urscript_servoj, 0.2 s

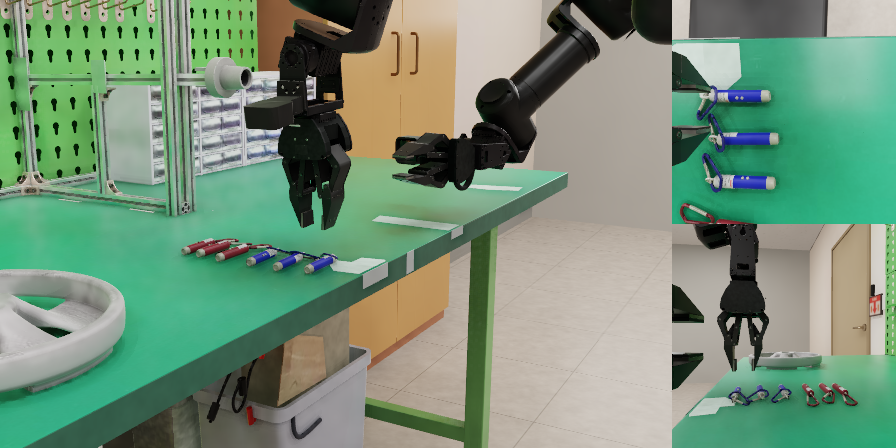R joints -51 -43 101 -78 -133 24 46, 393 -25 113, 19 98 0, 0 0 -100, 25. L joints -99 28 -136 -100 -114 -41 20, 422 177 64, 0 -3 -100, 100 4 0, 27. Camera -173 1087 297, 51 -83 -22, -85 -53 0
servoj([-0.8939, -0.7545, 1.7682, -1.3553, -2.3161, 0.4229, 0.7944]) # right
rq_move(196) # right
servoj([-1.7322, 0.4966, -2.3779, -1.7398, -1.9967, -0.7236, 0.3440]) # left
rq_move(191) # left

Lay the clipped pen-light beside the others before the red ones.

rq_move(194) # right
servoj([-1.7280, 0.4346, -2.3434, -1.6828, -1.9716, -0.7416, 0.3660]) # left
rq_move(188) # left
